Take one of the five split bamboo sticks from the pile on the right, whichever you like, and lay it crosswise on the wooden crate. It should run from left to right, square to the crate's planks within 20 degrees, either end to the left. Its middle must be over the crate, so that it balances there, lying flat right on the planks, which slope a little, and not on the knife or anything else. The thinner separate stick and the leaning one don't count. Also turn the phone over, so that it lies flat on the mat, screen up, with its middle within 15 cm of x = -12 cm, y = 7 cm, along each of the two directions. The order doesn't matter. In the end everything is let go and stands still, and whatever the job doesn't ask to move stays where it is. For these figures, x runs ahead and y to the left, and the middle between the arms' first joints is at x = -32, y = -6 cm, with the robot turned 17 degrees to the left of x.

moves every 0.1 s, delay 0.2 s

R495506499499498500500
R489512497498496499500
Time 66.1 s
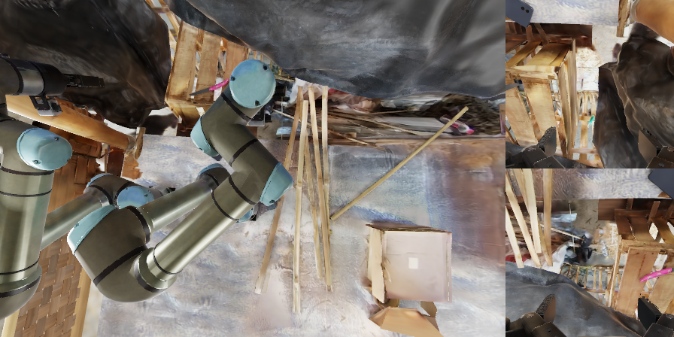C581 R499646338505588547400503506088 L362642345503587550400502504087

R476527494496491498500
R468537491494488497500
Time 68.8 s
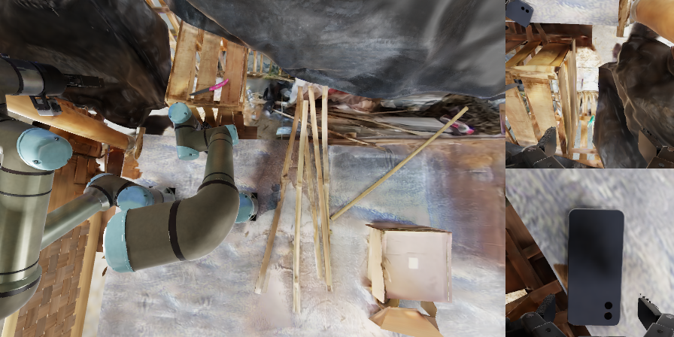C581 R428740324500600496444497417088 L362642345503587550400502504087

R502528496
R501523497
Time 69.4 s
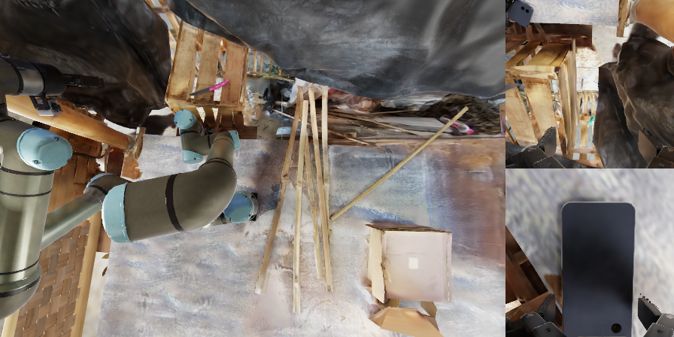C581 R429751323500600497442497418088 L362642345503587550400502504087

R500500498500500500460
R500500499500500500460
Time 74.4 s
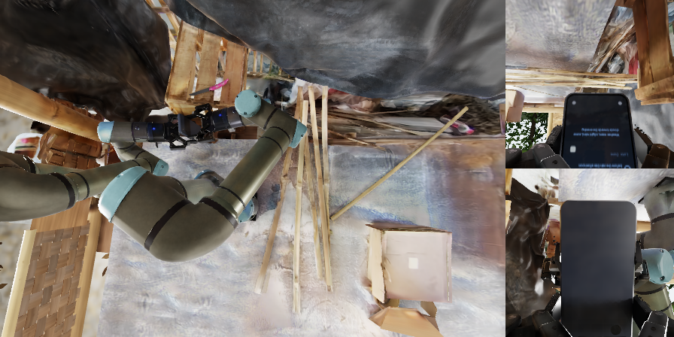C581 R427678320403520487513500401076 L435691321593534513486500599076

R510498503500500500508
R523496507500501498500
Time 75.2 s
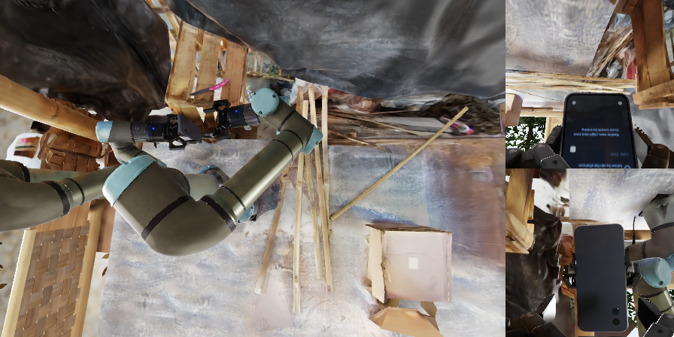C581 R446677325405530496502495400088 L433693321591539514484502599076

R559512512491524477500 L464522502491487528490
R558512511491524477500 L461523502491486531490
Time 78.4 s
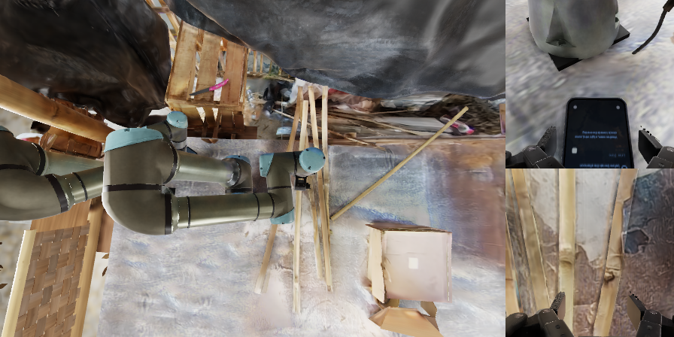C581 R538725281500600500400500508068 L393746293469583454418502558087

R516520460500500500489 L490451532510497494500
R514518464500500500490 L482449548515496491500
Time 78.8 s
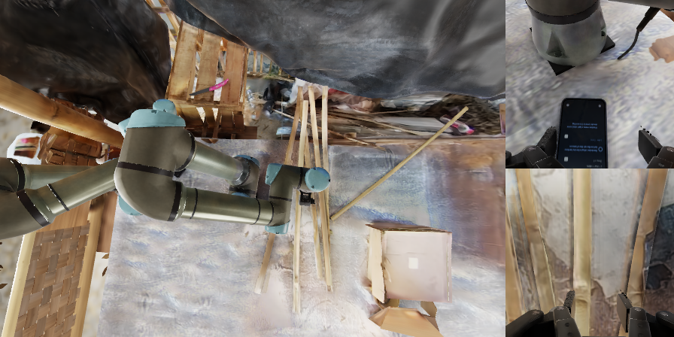C581 R544732267500600500400500509048 L391730302474588460417501556087

R506509483 L472446559521492489500
R503503493 L472440552521488491500
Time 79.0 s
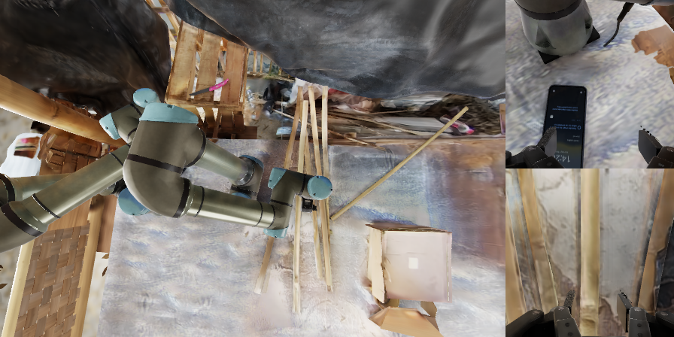C581 R546735261500600500400500509048 L386721312482594470416501554087

R502502497 L472436548520485492500
L472431541520483492500
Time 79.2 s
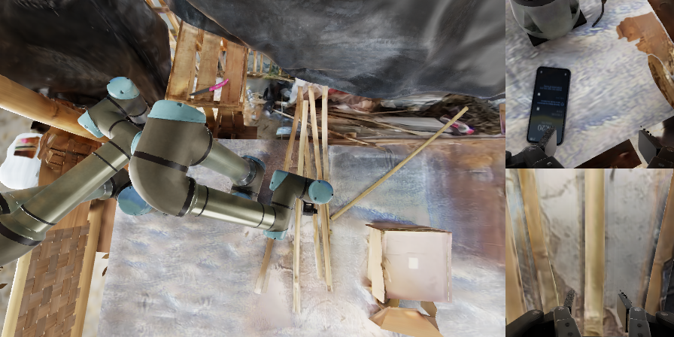C581 R547736259500600500400500509048 L381711322490598483413499549087

L472429539520481493500
L475433533518482494500
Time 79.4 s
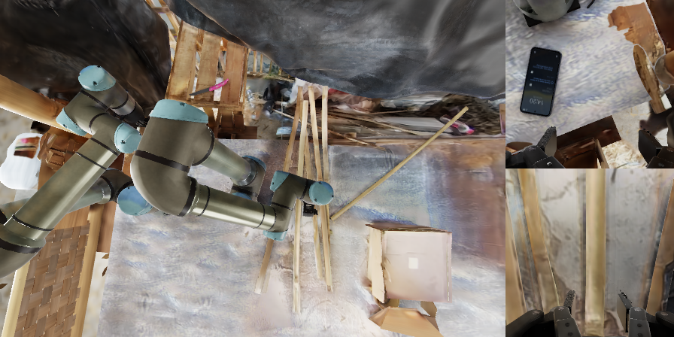C581 R547737258500600500400500509048 L376699330496600494408498540087

L477440530515484495500
L483457521511489496500
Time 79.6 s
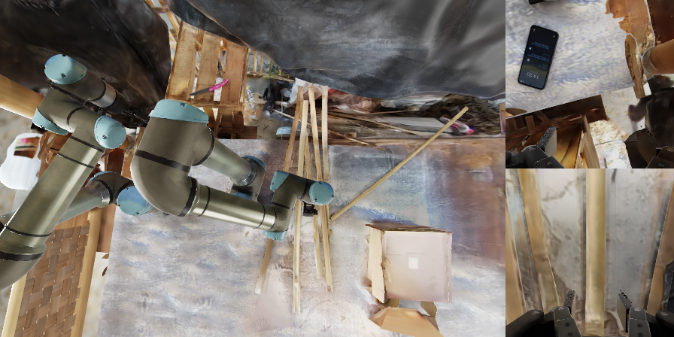C581 R547737258500600500400500509048 L371686337500600506404498529087

L488470515508492497500
L495486507504496498500
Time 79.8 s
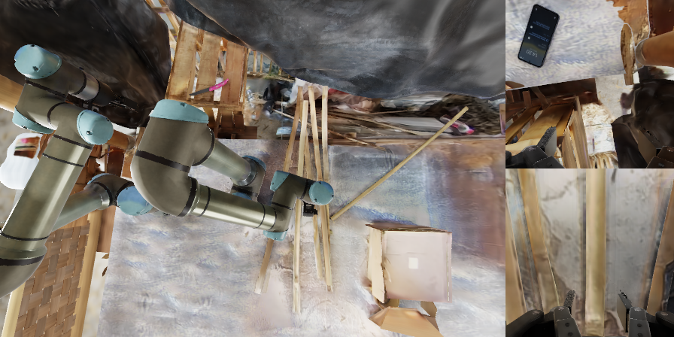C581 R547737258500600500400500509048 L368678341502599514402499521087

L498493504
hold
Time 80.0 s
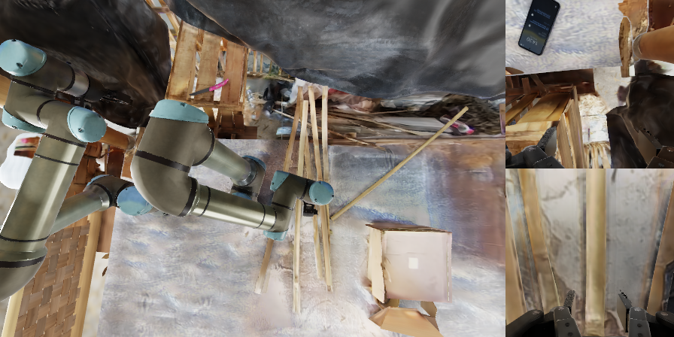C581 R547737258500600500400500509048 L366672344503598520401500515087

hold
hold
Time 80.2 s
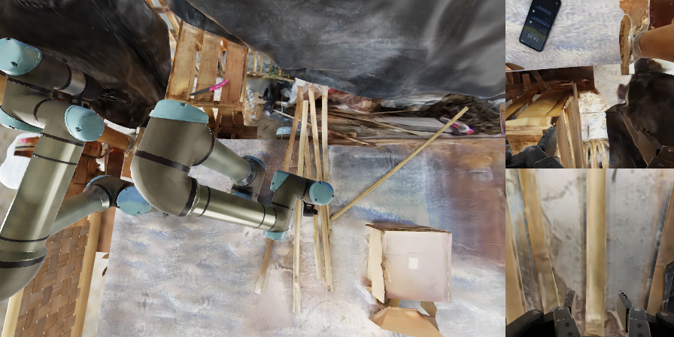C581 R547737258500600500400500509048 L365671345503598521401500514087

R499505500
R499511500
R498520500
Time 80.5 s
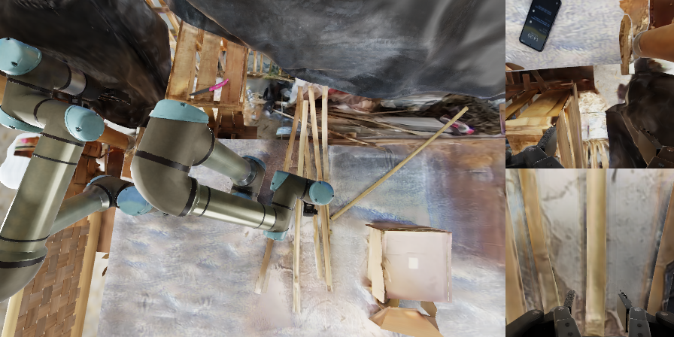C581 R547737258500600500400500509048 L365671345503598521401500514087

R498524500
R498520500
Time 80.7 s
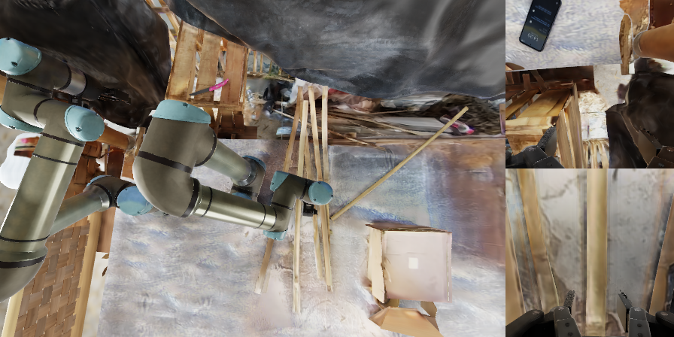C581 R547739258500600500400500509048 L365671345503598521401500514087

R499513500
R499505500500499500460
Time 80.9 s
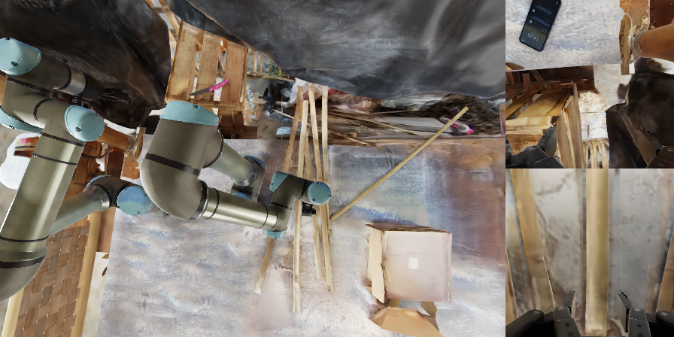C581 R547743258500600500400500509048 L365671345503598521401500514087

R499503500500499500460
R499501500500499500460
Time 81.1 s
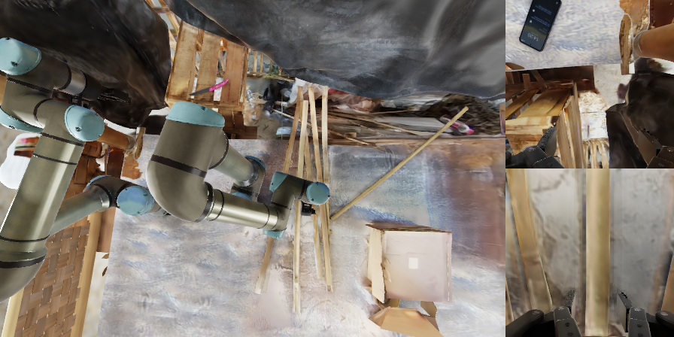C581 R547745258500600500400500509048 L365671345503598521401500514087

R499501500500500500470
R499501500500500501475
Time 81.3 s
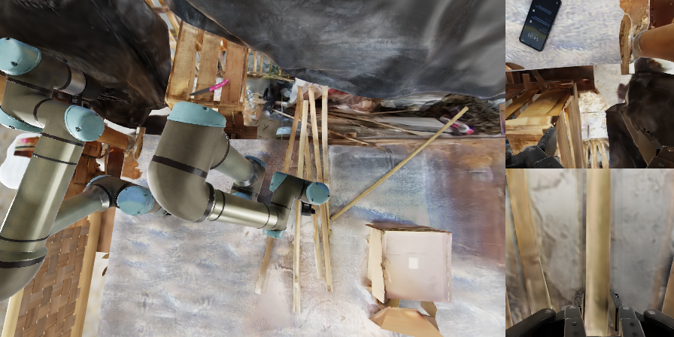C581 R547745258500600500400500508028 L365671345503598521401500514087

R499501500500500501475
R499495500500500501475
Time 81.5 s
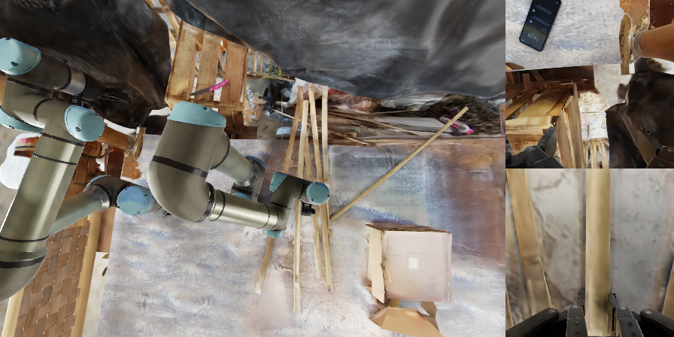C581 R547745258500600500400500508026 L365671345503598521401500514087

R499489500
R500475501
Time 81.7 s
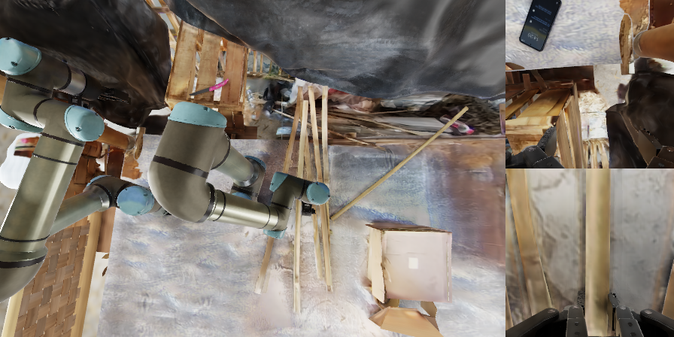C581 R547745258500600500400500508026 L365671345503598521401500514087

R501466502500499499490
R502451511500494499490
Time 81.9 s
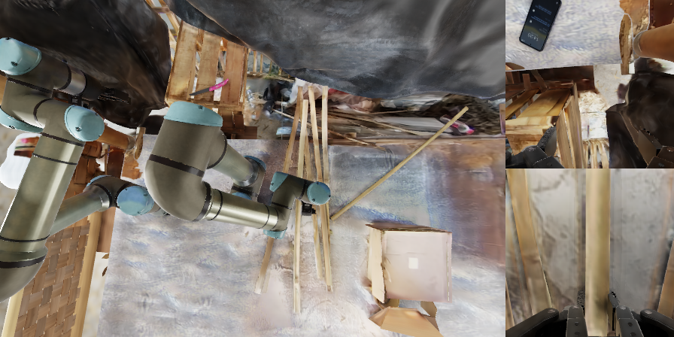C581 R546743258499600500400499508026 L365671345503598521401500514087

R502444518500490499490
R504436531500484500490
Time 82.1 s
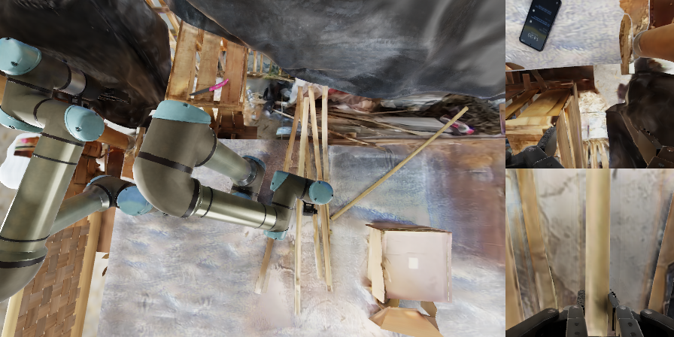C581 R547736259500600500400500507026 L365671345503598521401500514087

R504436538500481500490
R500439548500478500490
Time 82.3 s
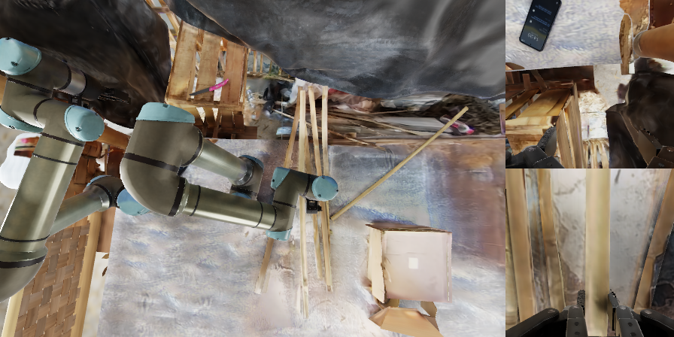C581 R547726263500600500400500500026 L365671345503598521401500514087

R495444551500478499490
R484455557500479500490
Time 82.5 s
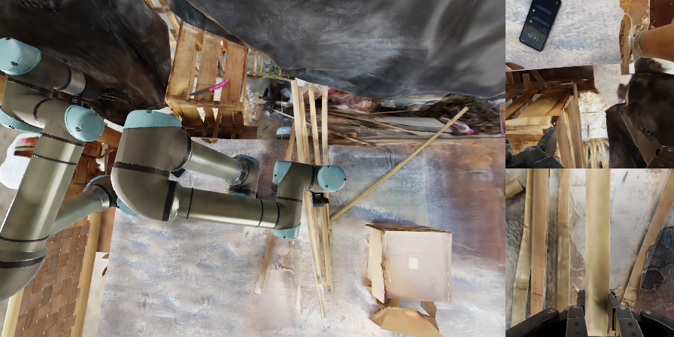C581 R548714270499600500401500487026 L365671345503598521401500514087

R476463561500480500490
R466473566500482500490
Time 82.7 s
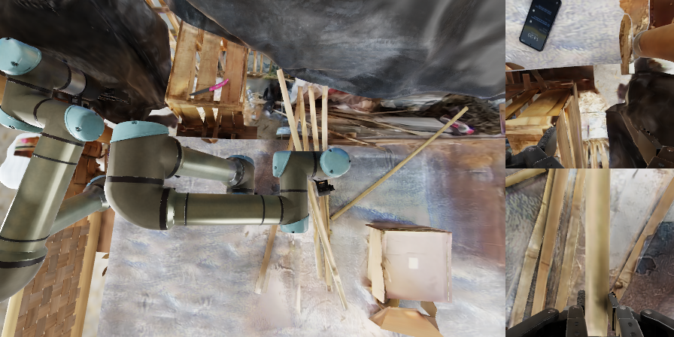C581 R546704280500600500404500474026 L365671345503598521401500514087

R463477568500482499490
R460480569500483500490
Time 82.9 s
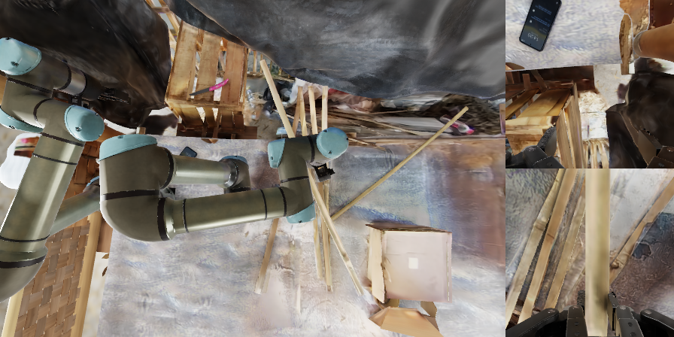C581 R541698291500600500408500462026 L365671345503598521401500514087

R459482568500482500490
R457486566500484501490
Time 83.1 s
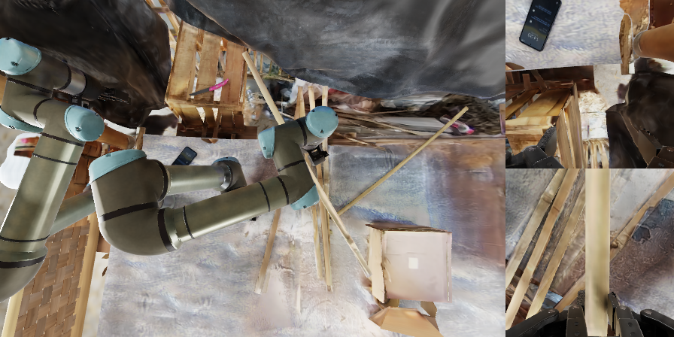C581 R536695300500600501411500454026 L365671345503598521401500514087

R454490567500484501490
R452495566500486501490
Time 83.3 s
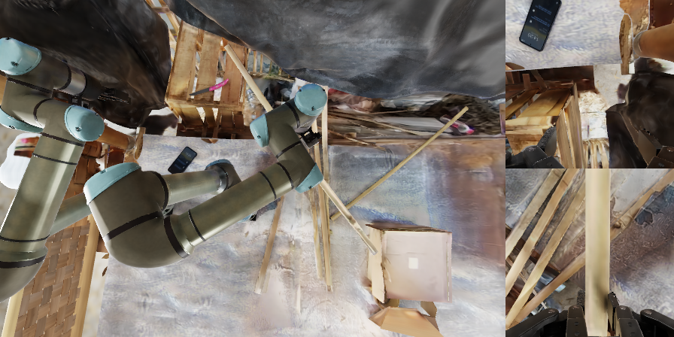C581 R527691316500600500418500442026 L365671345503598521401500514087

R451498565500487501490
R450499564500487501490
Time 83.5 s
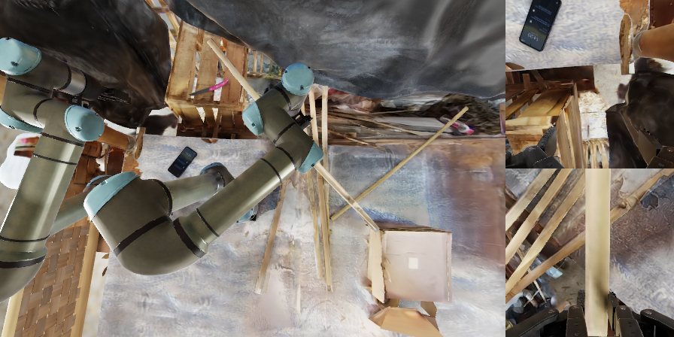C581 R518689328499600500424499435026 L365671345503598521401500514087

R449499565500487501490
R448500564501487501490
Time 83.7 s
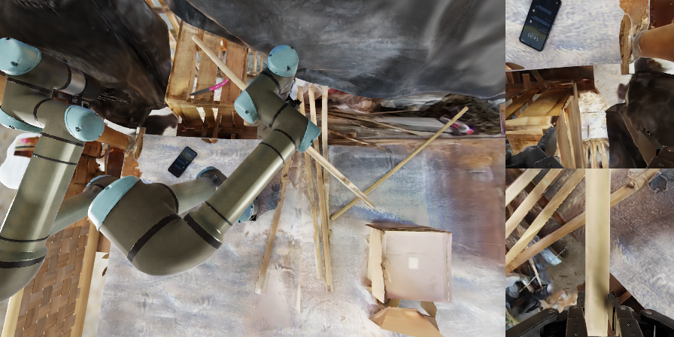C581 R509689340498600500430499429026 L365671345503598521401500514087

R448501564501487502490
R448502563500486502490
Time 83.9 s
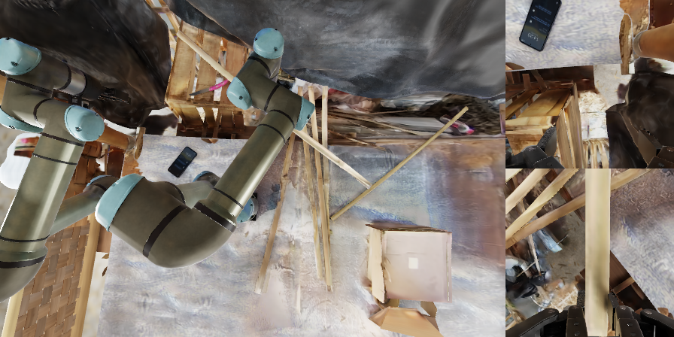C581 R500689351498600500436499423026 L365671345503598521401500514087

R447503563499486502490
R446506562499486502490
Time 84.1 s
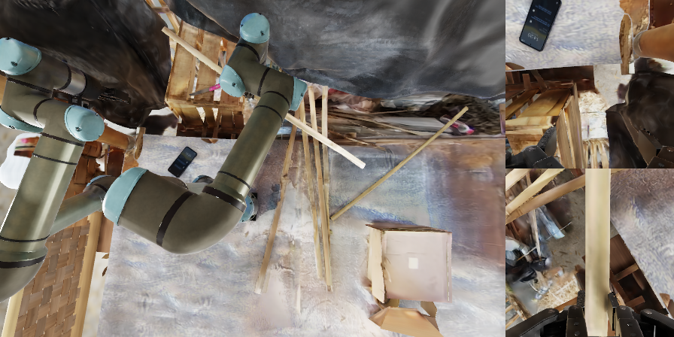C581 R493689360497600501441499419026 L365671345503598521401500514087

R446507561499485502490
R449511557499485502490
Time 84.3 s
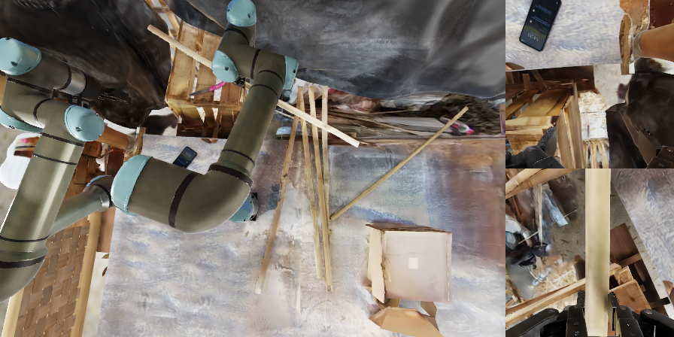C581 R481690374495600500450497413026 L365671345503598521401500514087

R453513553499486502490
R463516542499489502490
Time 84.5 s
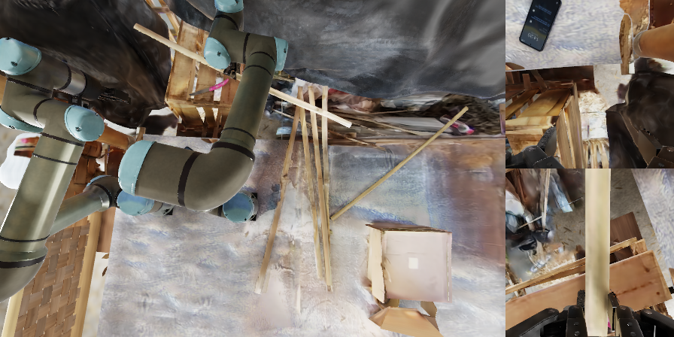C581 R471691385494600499459496409026 L365671345503598521401500514087

R472516534499491501490
R485514519500495500490
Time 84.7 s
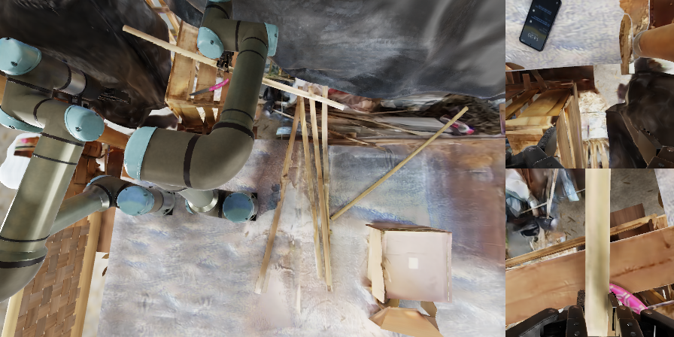C581 R462694395493600497467495406026 L365671345503598521401500514087

R491512512
R497506504
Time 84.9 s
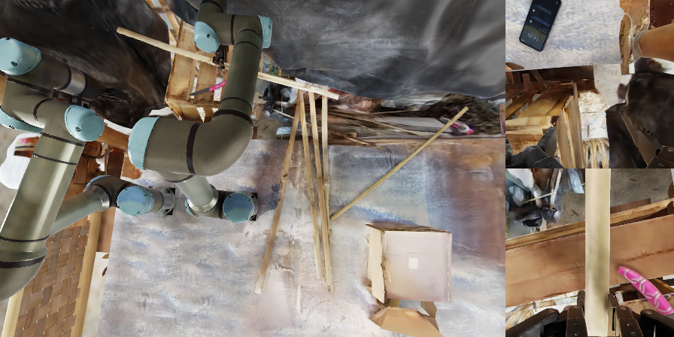C581 R458696400492600496471494404026 L365671345503598521401500514087

R499504502
hold
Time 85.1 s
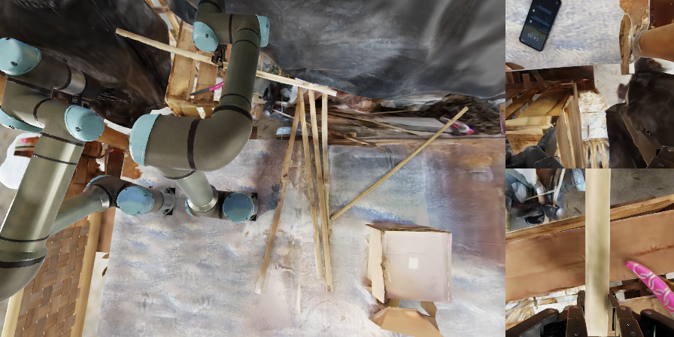C581 R457698402493600497472495404026 L365671345503598521401500514087

hold
hold
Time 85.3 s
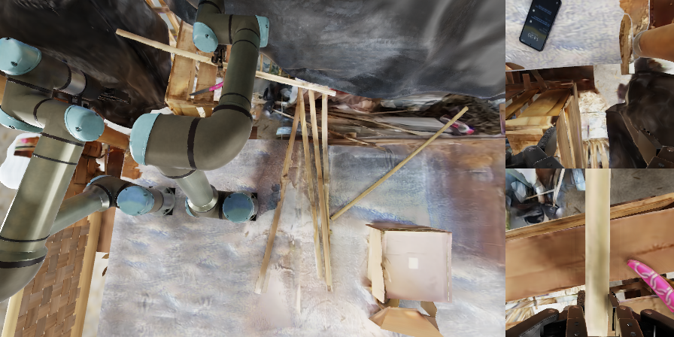C581 R456699402493600497472495404026 L365671345503598521401500514087

hold
R500505500
R500510500
R500517500
R500520499
R500517499
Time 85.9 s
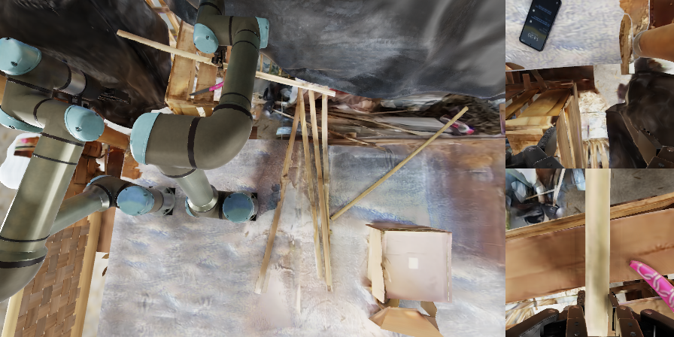C581 R456700402493600497472495404026 L365671345503598521401500514087

R500511499
R500505500
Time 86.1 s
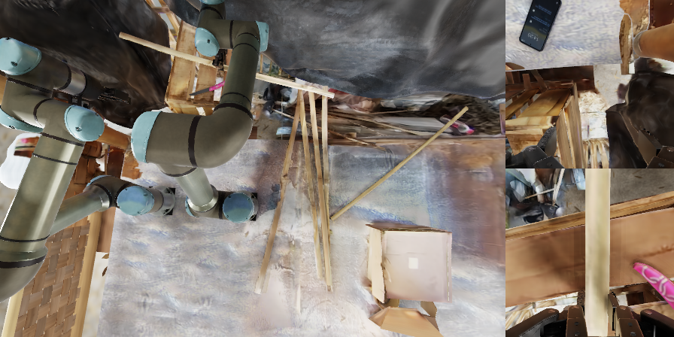C581 R456704402493600497472495404026 L365671345503598521401500514087

R500503499
hold
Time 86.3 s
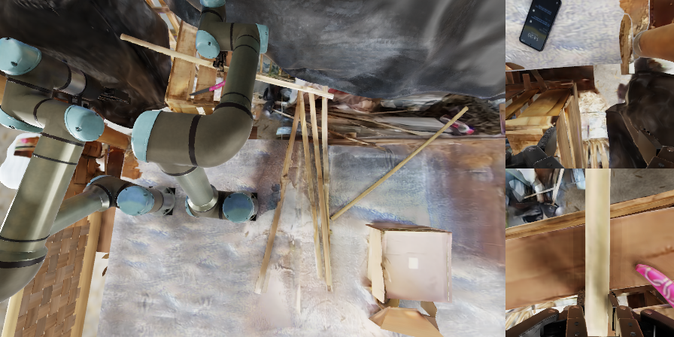C581 R456706402493600497472495404026 L365671345503598521401500514087

hold
hold
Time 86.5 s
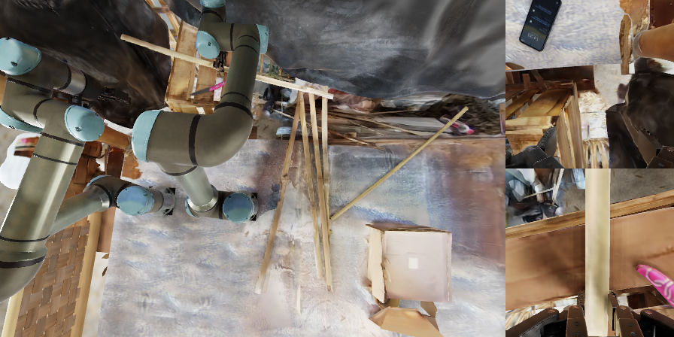C581 R456706402493600497472495404026 L365671345503598521401500514087

hold
R500500500500499500515
R500500500500499500515
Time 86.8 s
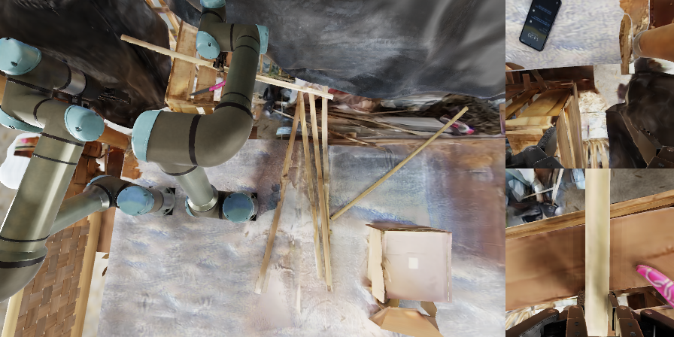C581 R456706402493600497472495404026 L365671345503598521401500514087

R500495500500500500515
R500490500500500500508
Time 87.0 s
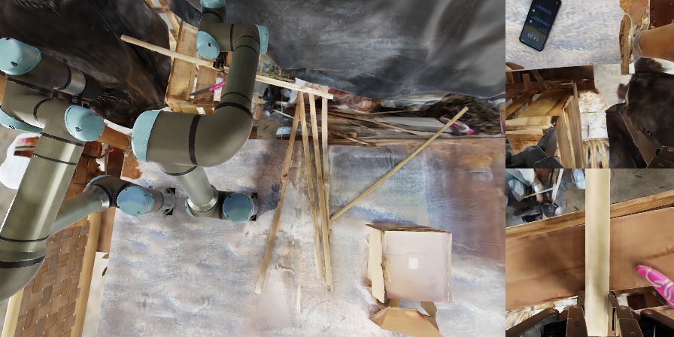C581 R456706402493600497473495404029 L365671345503598521401500514087

R501477498
R501466496
